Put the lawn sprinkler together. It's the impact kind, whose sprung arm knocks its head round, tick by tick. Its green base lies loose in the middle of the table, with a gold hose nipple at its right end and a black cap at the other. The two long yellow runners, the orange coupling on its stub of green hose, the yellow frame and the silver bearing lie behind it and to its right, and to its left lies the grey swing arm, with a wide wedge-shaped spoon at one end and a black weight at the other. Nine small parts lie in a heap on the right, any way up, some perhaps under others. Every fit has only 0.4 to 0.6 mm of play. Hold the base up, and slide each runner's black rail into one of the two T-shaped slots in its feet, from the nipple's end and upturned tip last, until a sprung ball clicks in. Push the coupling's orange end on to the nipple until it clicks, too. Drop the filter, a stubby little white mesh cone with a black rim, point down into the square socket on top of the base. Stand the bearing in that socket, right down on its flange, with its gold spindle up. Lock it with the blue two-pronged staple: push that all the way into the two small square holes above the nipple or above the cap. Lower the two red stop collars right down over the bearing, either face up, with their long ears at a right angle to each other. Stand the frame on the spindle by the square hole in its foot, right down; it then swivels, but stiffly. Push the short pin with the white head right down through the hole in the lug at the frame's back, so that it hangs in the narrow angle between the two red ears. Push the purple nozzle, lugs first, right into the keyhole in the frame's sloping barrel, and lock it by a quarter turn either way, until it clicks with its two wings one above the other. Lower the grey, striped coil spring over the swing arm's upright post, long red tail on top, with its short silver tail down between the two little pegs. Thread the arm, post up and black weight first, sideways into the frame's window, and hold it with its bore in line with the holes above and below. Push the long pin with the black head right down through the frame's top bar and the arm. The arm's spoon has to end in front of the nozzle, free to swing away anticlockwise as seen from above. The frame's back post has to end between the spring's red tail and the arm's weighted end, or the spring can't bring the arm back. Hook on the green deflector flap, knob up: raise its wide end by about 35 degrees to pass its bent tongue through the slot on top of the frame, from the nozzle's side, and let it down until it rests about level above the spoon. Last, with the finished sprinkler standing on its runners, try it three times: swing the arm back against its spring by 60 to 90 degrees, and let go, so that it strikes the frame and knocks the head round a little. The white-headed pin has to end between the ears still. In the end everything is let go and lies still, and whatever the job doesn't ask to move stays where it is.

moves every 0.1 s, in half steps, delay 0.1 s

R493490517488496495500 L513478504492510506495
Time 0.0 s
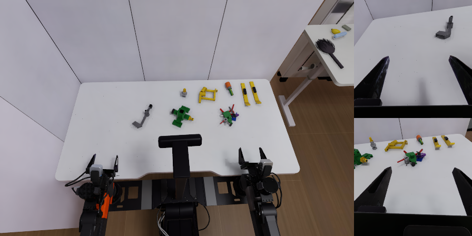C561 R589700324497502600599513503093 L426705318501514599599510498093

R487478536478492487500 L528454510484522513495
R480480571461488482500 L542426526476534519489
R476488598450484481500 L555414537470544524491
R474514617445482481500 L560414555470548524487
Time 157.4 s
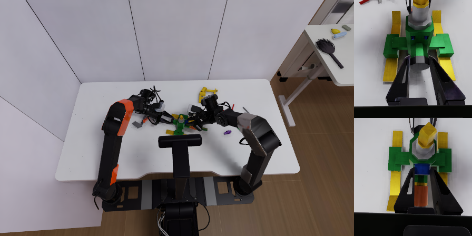C561 R518713364430568520526499597025 L502720369589538476474500403029

R505504497497500499507
R512512496495502496500
R513512498495502496500
R508508498
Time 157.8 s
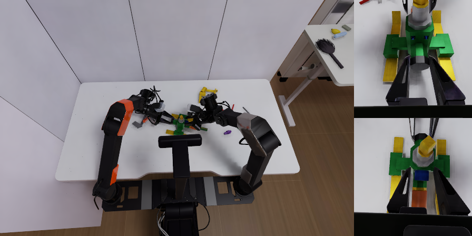C561 R517711364428567520525498597034 L502720369589538476474500403029

R504506500
R505504502
R515492499
R524480494
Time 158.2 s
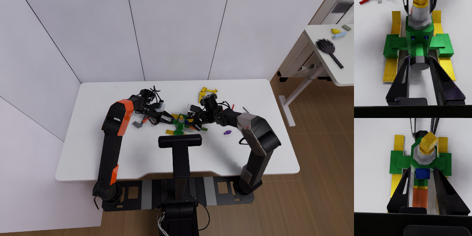C561 R518712364429568519525500597034 L502720369589538476474500403029

R538468499501504502500
R545456504503506505500
R560478534498522505500
R570500563493536504500
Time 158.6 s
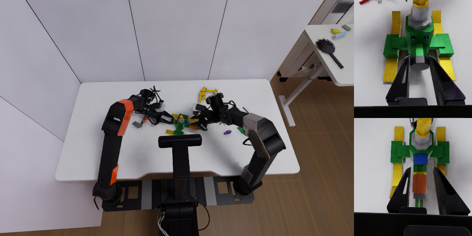C561 R525710364430569519529502596034 L502720369589538476474500403029

R580518573488542504492
R587528572488544504492
R593532567487544505491
R597532563487544505495
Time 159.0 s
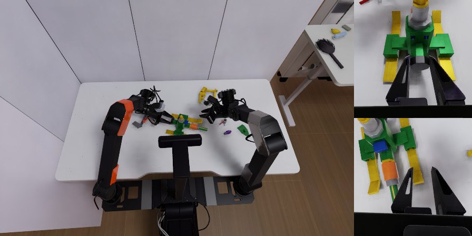C561 R540712376435568533553509584026 L502720369589538476474500403029

R601530556488544506493
R602530551489542505495
R606530545490542507500
R607530542488544508500
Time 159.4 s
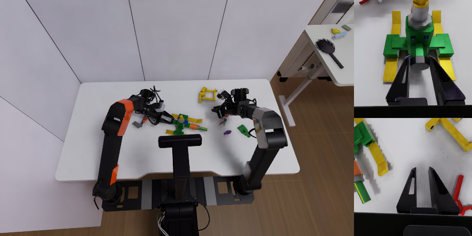C561 R558717387444569546574518565018 L502720369589538476474500403029

R592526530490536507500
R574520521494528505500
R540512509497516504500
R517506503
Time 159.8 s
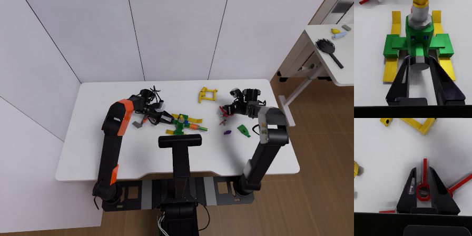C561 R573720392452569554586524546018 L502720369589538476474500403029

hold
hold
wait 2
R490512507499500498500
R483522515
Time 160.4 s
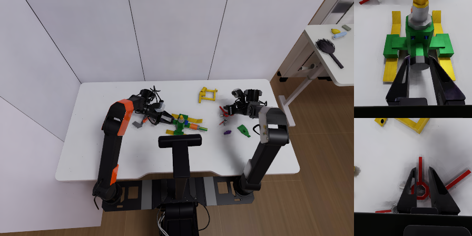C561 R575721393453569555586524544018 L502720369589538476474500403029

R478530518500498496495
R473532518498498496495
R478526514
R484516513500498500500
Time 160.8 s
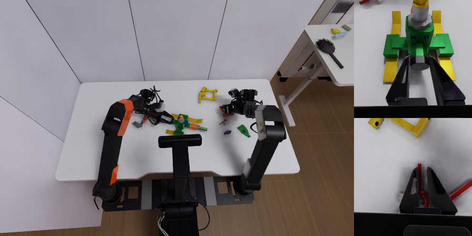C561 R572725396454570555587523544014 L502720369589538476474500403029

R491506509
R493502504
R494498501
R494498501
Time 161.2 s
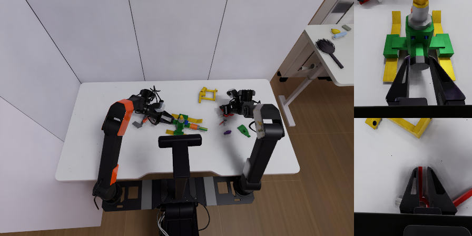C561 R571727397454570555587523544013 L502720369589538476474500403029

R495498503502500499487
R495498503502500499487
R496498502
hold
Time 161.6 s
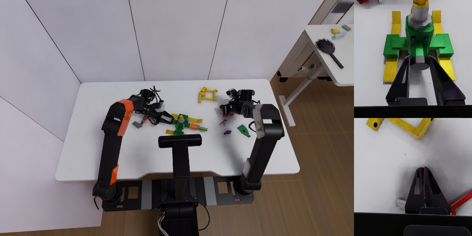C561 R570727398454569555587523544005 L502720369589538476474500403029

hold
R499492498
R499486498
R502470499
R504456503
R503448505
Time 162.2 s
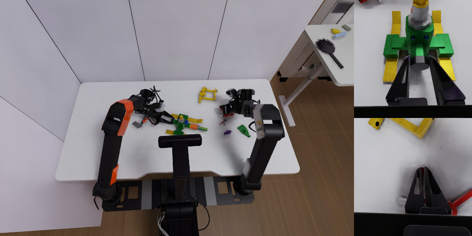C561 R570725397454570554587524544005 L502720369589538476474500403029

R503450505
R502466504
R502480504
R504492503
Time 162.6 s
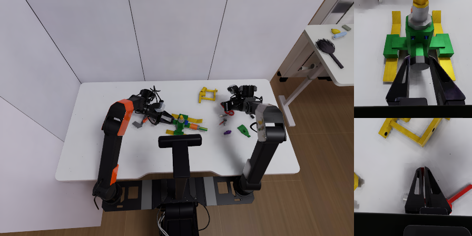C561 R570719397454570555587523544005 L502720369589538476474500403029

R504494503
R501494502
R501494502
R503496501
R503496501
hold
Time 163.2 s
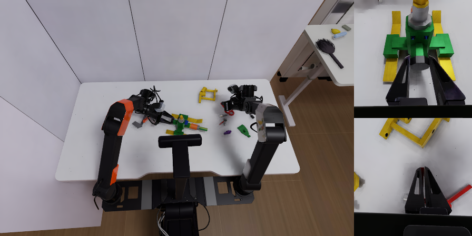C561 R570718397454569555587523544005 L502720369589538476474500403029

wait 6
R500516500
R500530500
R498546496
R496556493494500501496
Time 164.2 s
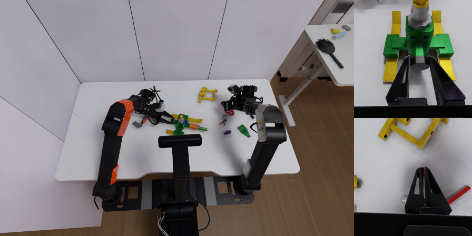C561 R570719398454568557587522544005 L502720369589538476474500403029

R496548493493498499496
R497536495
R496522497497500499514
R495514496498500501510
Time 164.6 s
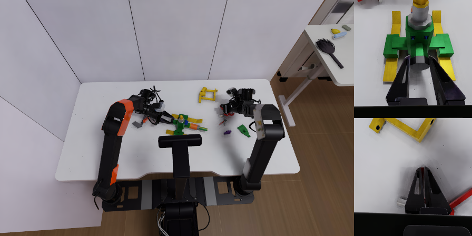C561 R571725398454569556587523544006 L502720369589538476474500403029

R495512496498500501507
R498510496
R498510496
R497510495
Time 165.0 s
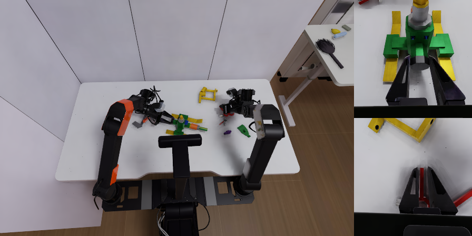C561 R571726398454569556587522544014 L502720369589538476474500403029

R498508496
R499504498
R505492493
R512480485
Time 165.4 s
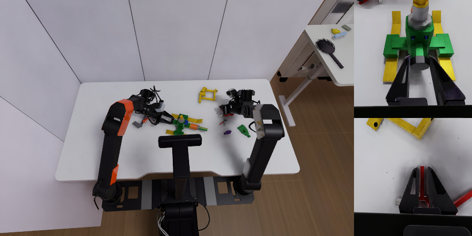C561 R571727397454569555587523544014 L502720369589538476474500403029

R520462478
R527446475
R528448479
R522452486506500499500
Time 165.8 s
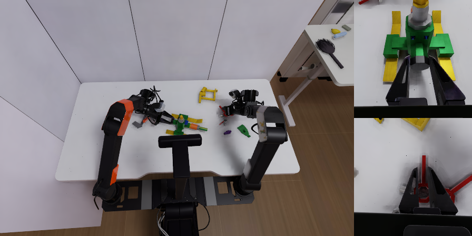C561 R573723392453571553587524544014 L502720369589538476474500403029

R515470494
R507480501
R504488503
R504490503
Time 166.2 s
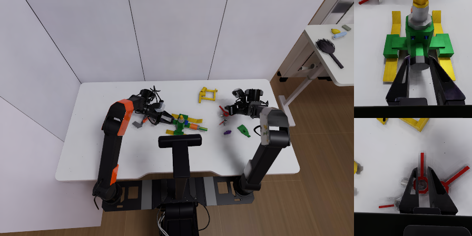C561 R575719391454570554587524544014 L502720369589538476474500403029

R504492503
R504492503
R503494501
R501494502
hold
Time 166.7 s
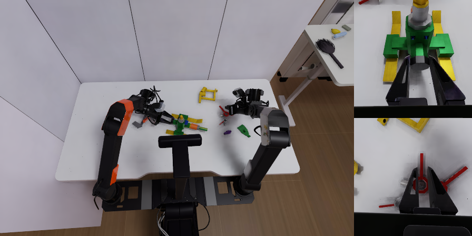C561 R575718391454570555587523544014 L502720369589538476474500403029

hold
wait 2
R502508499506502504500
R504516500513506507500
R505526488514508509504
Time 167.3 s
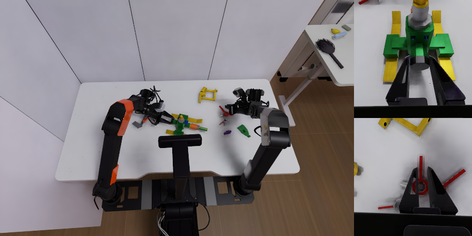C561 R576718392453567558587522545014 L502720369589538476474500403029

R504528482514506509500
R503524480514504509500
R504520482511504508500
R504518487505504504500
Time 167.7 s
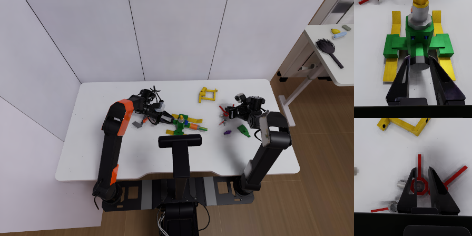C561 R576721390452556567587522545018 L502720369589538476474500403029

R502514486505504504500
R501510484507504505500
R501514479505502506500
R502514486
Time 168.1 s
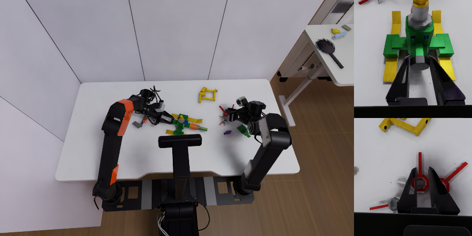C561 R577721388451550572587521545018 L502720369589538476474500403029

R501512493
R501508497
R501508497
R501508497
R498508496
R499506498
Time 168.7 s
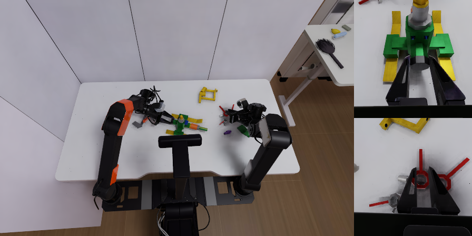C561 R577722387451549572587522544018 L502720369589538476474500403029

R499504498
hold
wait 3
R491506514
R482512527
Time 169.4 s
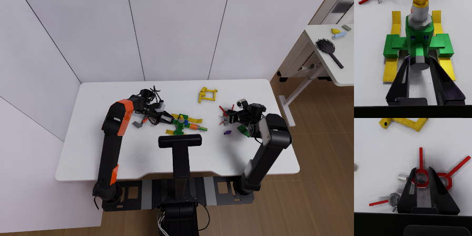C561 R577723387451550572587523544018 L502720369589538476474500403029

R476518532
R476518532
R481516523
R487512518
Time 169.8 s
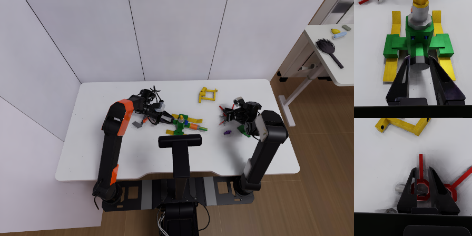C561 R574726392451550572587523543018 L502720369589538476474500403029

R492504511
R496500506
R497498504
R497498504
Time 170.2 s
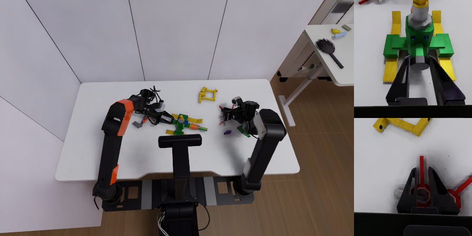C561 R573727393451550571587523544018 L502720369589538476474500403029

R497498504502500499482
R499498503502500499482
R499498503502500499493
hold
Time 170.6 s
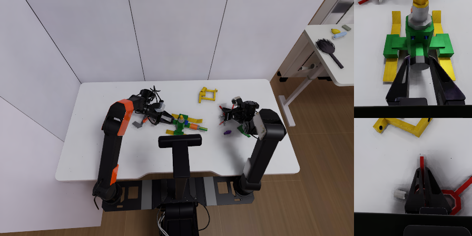C561 R573727394451550572587523544005 L502720369589538476474500403029

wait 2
R500492500
R500486500
R500470500
R503456501
R501448502
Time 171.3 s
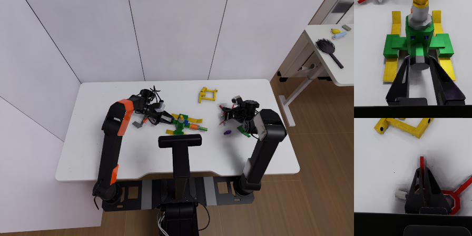C561 R573725394451551571587523543005 L502720369589538476474500403029

R501448502
R503464501
R503480501
R502492499
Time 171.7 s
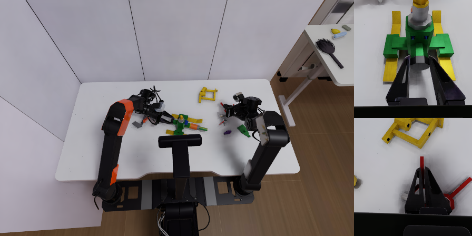C561 R573718394451550572587522544005 L502720369589538476474500403029

R502496499
R502496499
R504496498
R502496499
hold
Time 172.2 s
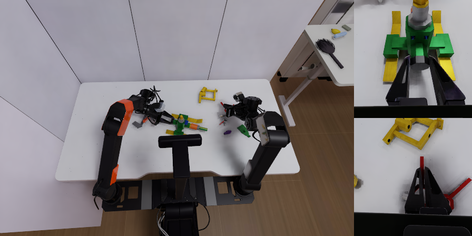C561 R573718394451549572587522544005 L502720369589538476474500403029

hold
hold
R477494507499510507496 L499500498500500500521
R452486516496518513496 L499500498500500500521
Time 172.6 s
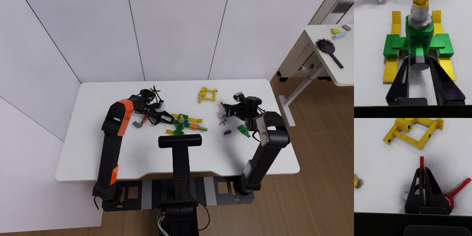C561 R573718394452549573588523542005 L502721369589539476474500403032

R411474514497522524496 L503488496500502496514
R389466512497526533496 L503478501504502494500
R377456500499524538496 L489472505504500495500
R376454491501522542496 L476472510
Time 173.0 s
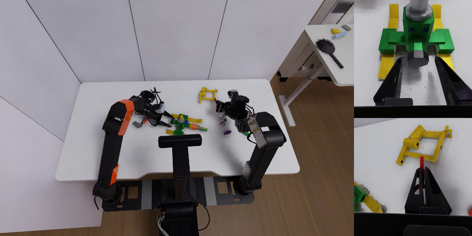C561 R557712398462544581588545517005 L501722368588540475473498404049

R384448481503520546496 L463468510496492509500
R391448475504518547496 L454464508488484520500
R399448466505516549496 L463462494484476531495
R404448462504514552496 L475464486480472535495
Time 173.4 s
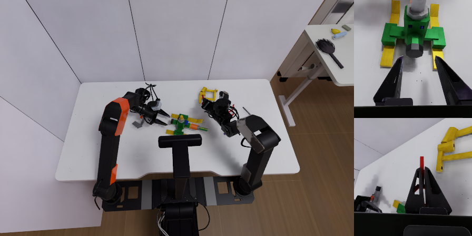C561 R541704396465531588573568505005 L495718369586547479481490402048

R413452453501512551496 L502470474482466534500
R418454450501510551496 L525480469482462531500
R425452446501508554496 L537476463487460522500
R430454442501506554496 L535472467489454517500
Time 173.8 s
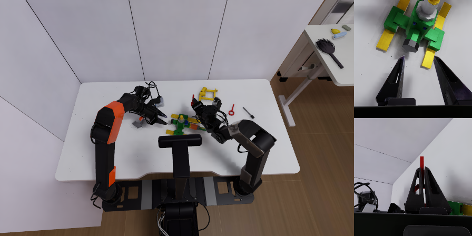C561 R527695388468518593544590497005 L494714366576565493514473405045

R439456439499506555496 L530466471491450509500
R443458437497506555496 L528462472492450502500
R448460434497504555496 L524456472492450493500
R452462432497502555496 L521454471492450488500
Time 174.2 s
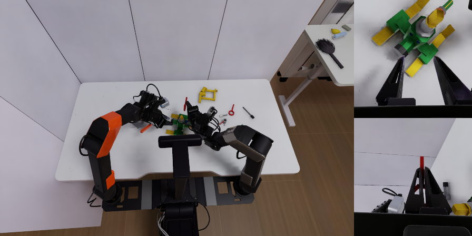C561 R517687378471508595506600494005 L500708362570570515550467420045

R463472440498500544496 L517450471493452481500
R470478450498500535496 L515448472493454477500
R484490472498500519496 L508448471491456473500
R489498488 L506446472491458469500
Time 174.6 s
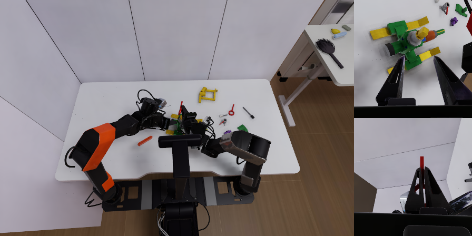C561 R512681369472501596477597492005 L502699359569563536570454446045

R496500497 L502444472491460464500
R496500497 L498446470490462463500
R496500497 L493448470488464459500
L493448470489468456500
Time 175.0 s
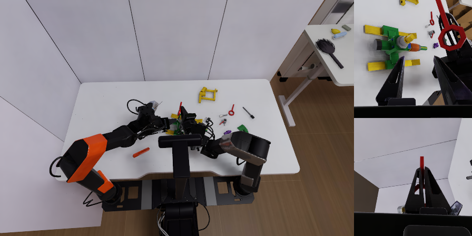C561 R511681368472501596476597492005 L502689355569549553569432473045

L498456483487470457500
L504464494486472455500
L509472504486472455500
L510480506484474456500
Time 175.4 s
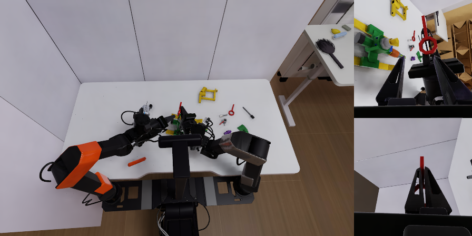C561 R511681368472500596476597492005 L501680353568533565547412495045

L509486504488480463500
L506490504490486471500
L504496500494494485500
hold
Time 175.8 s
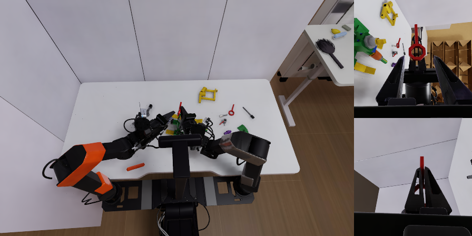C561 R511681368472500596476597492005 L502677355565522572525403507045

hold
hold
hold
L513506507500498500500
L522508516
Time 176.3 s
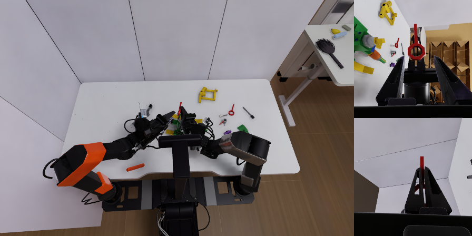C561 R511681367472500596476597492005 L503677355565521573524403508045

L522510516
L517502516500498500500
L512498514
L512500514502498499500
